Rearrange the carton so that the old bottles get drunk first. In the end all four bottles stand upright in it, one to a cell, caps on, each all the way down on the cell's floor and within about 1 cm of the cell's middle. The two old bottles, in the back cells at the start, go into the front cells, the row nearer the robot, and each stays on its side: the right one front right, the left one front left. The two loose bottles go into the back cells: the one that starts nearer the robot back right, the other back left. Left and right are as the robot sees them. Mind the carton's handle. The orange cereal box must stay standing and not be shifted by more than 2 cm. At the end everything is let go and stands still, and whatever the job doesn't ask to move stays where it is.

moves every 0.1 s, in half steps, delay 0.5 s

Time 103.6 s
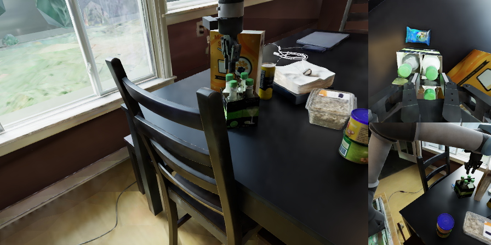C533 R533571444500600499484501599036

R519484482
R509490493
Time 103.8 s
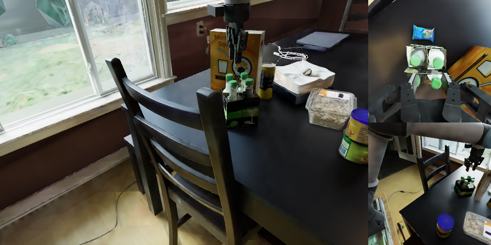C533 R537563440500600499484501599042

R502494500
R502494500
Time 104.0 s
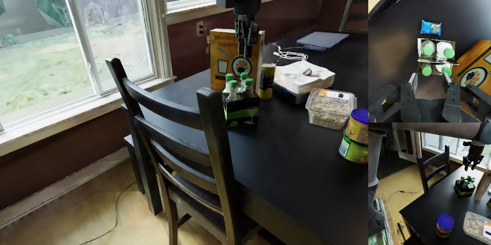C533 R543558433500600499484501599042

R502494500
R502496500
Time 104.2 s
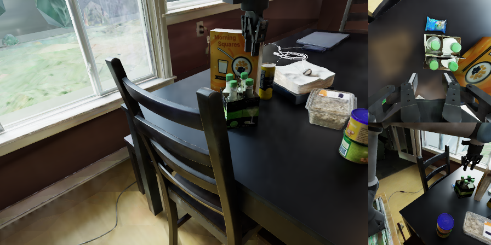C533 R546556430500600499484501599042

R500496500
hold
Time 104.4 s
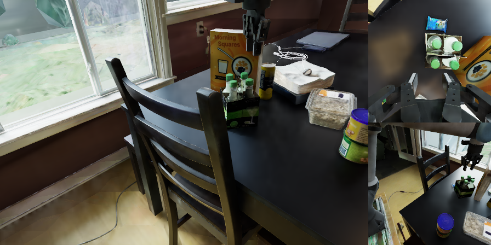C533 R547555430500600499484501599042

hold
hold
